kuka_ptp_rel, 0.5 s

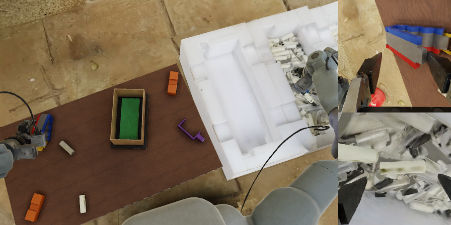R joints -13 30 -46 41 -42 34 -39, 453 -712 155, 13 -23 -96, 87 50 0, 90. L joints 124 49 -29 -93 -33 -5 -9, 540 380 270, 53 -17 -83, -80 24 -55, 56. Camera 98 -5 1447, 29 -9 -95, -29 -96 0

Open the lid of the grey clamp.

R: GRIP(90.3)
L: PTP_REL {A1 -2.10, A2 2.50, A3 -4.79, A4 4.87, A5 -3.51, A6 -1.71, A7 8.74}
L: GRIP(56.3)
